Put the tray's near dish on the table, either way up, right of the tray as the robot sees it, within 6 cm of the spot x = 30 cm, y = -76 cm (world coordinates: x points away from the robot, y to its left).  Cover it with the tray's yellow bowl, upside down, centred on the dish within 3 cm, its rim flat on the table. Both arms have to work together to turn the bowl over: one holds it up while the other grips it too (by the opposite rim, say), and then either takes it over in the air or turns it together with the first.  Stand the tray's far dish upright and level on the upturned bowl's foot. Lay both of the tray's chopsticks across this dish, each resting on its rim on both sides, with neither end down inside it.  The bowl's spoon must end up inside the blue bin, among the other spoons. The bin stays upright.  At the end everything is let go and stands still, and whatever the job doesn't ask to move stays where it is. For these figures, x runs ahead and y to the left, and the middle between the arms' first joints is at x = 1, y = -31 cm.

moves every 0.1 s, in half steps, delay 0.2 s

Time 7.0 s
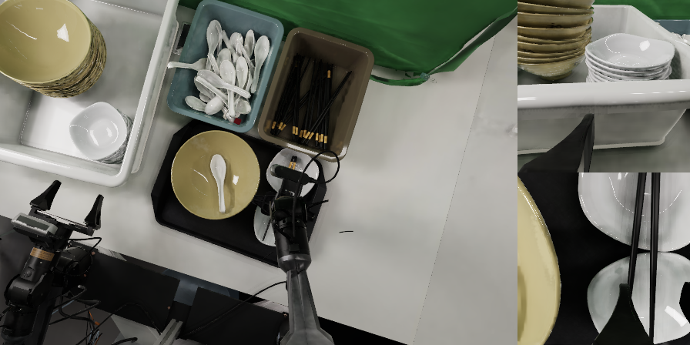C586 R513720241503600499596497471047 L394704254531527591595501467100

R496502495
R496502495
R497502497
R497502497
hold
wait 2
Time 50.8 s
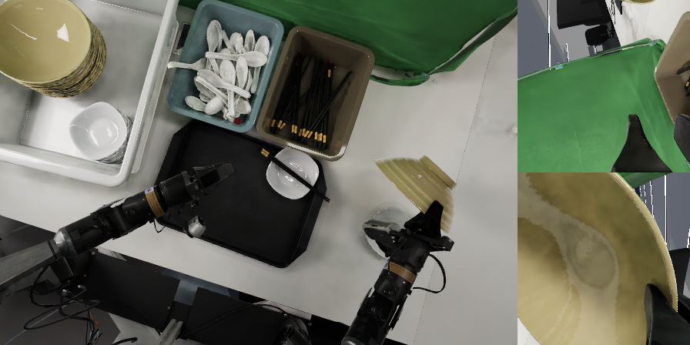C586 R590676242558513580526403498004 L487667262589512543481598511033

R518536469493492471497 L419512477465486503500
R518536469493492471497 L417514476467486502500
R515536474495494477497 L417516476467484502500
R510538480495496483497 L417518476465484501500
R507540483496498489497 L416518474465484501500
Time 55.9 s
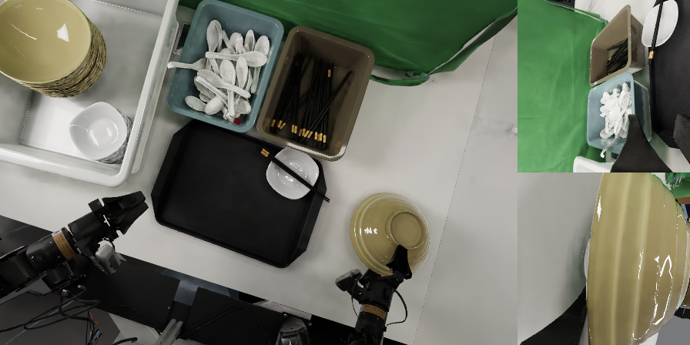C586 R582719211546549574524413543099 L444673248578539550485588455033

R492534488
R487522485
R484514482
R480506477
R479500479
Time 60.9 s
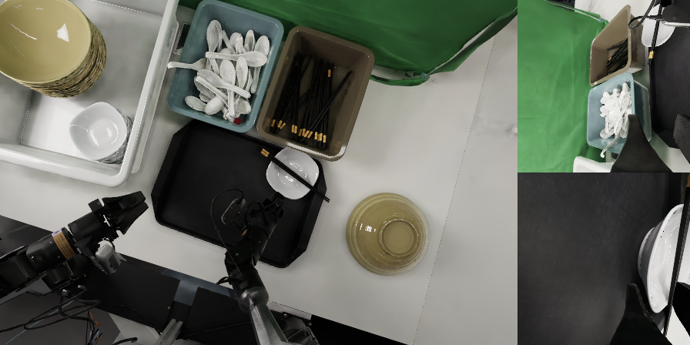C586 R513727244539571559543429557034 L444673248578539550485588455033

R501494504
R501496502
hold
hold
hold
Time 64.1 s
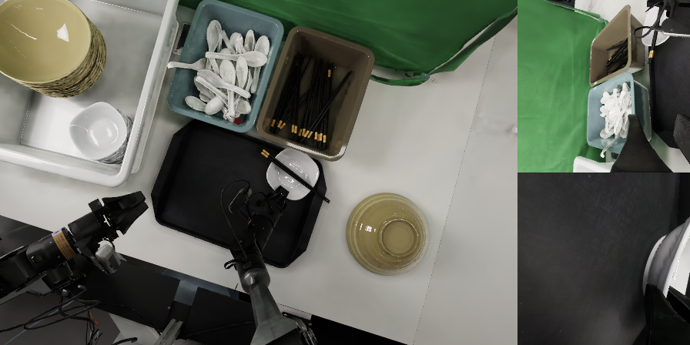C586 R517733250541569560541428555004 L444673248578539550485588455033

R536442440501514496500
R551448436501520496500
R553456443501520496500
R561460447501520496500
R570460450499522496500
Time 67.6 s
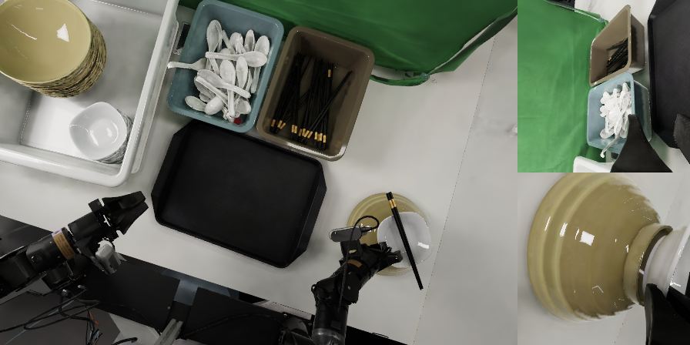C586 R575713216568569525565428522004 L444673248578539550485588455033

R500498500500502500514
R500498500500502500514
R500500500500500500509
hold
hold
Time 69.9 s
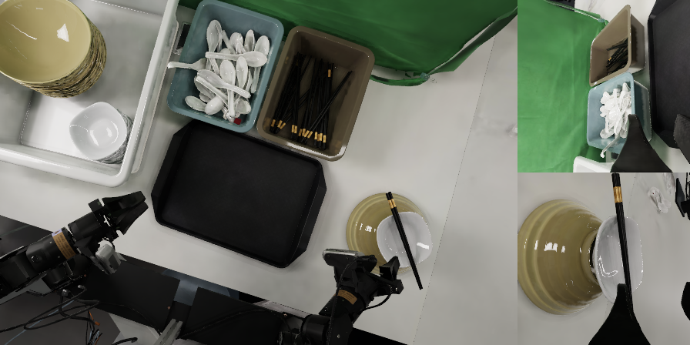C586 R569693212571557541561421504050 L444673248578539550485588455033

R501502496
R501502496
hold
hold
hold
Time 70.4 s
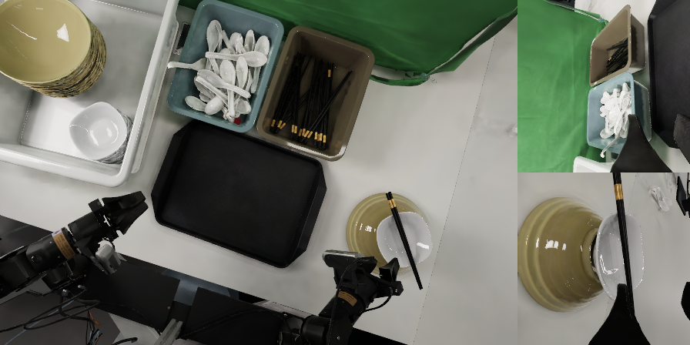C586 R569693211571558541561421505050 L444673248578539550485588455033

hold
hold
hold
hold
hold
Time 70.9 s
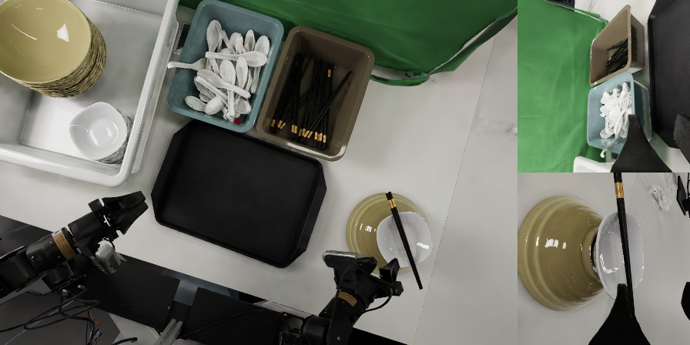C586 R569693211571558540561421505050 L444673248578539550485588455033

hold
hold
hold
hold
hold
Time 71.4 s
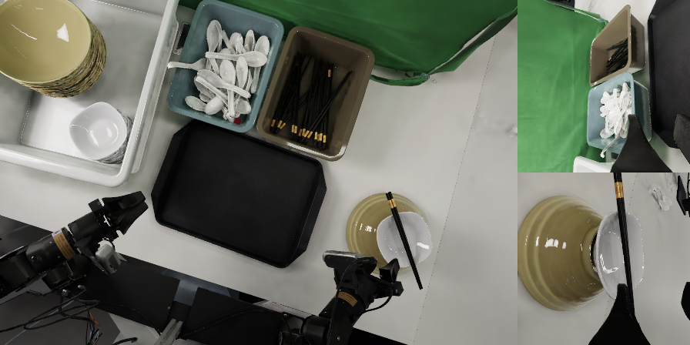C586 R569693211571558540561421505050 L444673248578539550485588455033

hold
hold
hold
hold
hold
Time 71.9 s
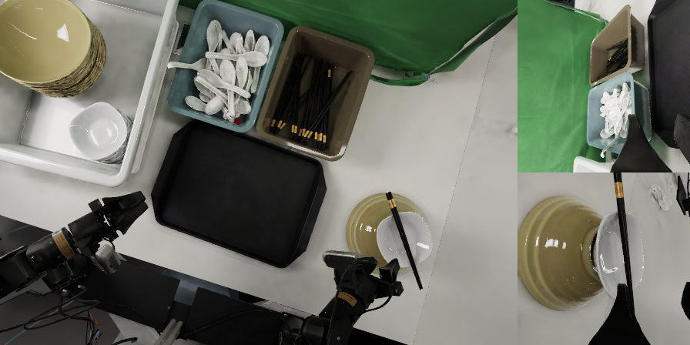C586 R569693211571558540561421505050 L444673248578539550485588455033

done
